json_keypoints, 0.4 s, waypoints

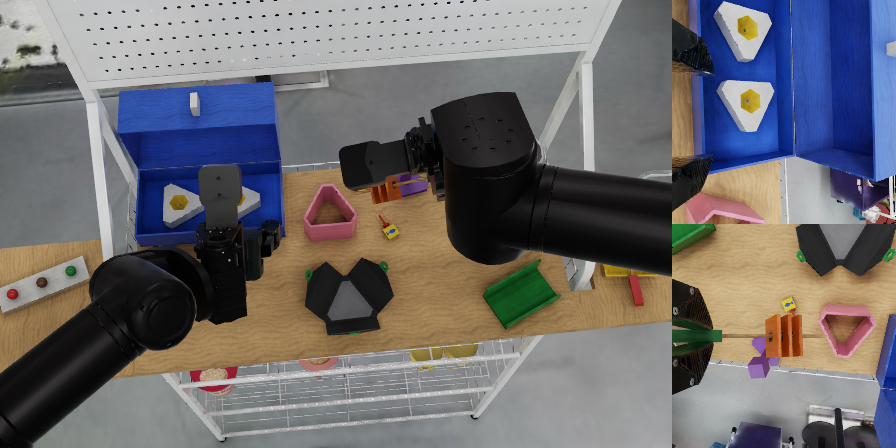R 592 -124 290, 35 -9 -93, 93 7 35, 11. L 614 149 153, 66 -4 -75, -7 -100 0, 68. Camera 146 60 1100, 43 -5 -90, -11 -99 0
{"right": {"points": [549.6, -113.3, 401.6, 577.5, -124.7, 284.4, 606.6, -122.6, 295.3]}, "left": {"points": [534.7, 154.7, 243.6, 610.6, 105.6, 153.2, 616.7, 193.3, 153.5]}}

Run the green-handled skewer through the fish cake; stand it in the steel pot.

{"right": {"points": [558.3, -123.3, 409.7, 597.8, -156.1, 300.7, 616.0, -152.0, 307.9]}, "left": {"points": [568.5, 159.4, 253.9, 639.3, 112.1, 158.4, 642.0, 200.9, 157.7]}}
